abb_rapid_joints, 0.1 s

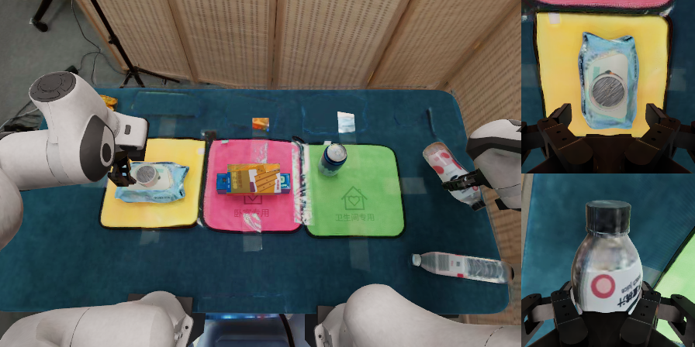R joints -53 12 14 -140 18 152 56, 402 -539 88, 15 13 -98, -42 91 5, 62. L joints 7 -15 5 -158 2 143 52, 374 328 159, 0 0 -100, -100 -5 0, 85. Camera 103 -10 880, 34 2 -94, 6 -100 0
T_ROB_R: MoveAbsJ [-52.8,11.6,14.4,-140.0,18.1,152.4,55.8], vmax, fine, tool0;
T_ROB_R: g_MoveTo 61.8;
T_ROB_L: MoveAbsJ [7.4,-15.2,4.8,-158.1,2.3,142.7,52.0], vmax, fine, tool0;
T_ROB_L: g_MoveTo 85.0;

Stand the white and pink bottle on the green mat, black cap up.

T_ROB_R: MoveAbsJ [-47.3,11.0,11.1,-137.0,4.8,146.0,72.4], vmax, fine, tool0;
T_ROB_R: g_MoveTo 22.2;
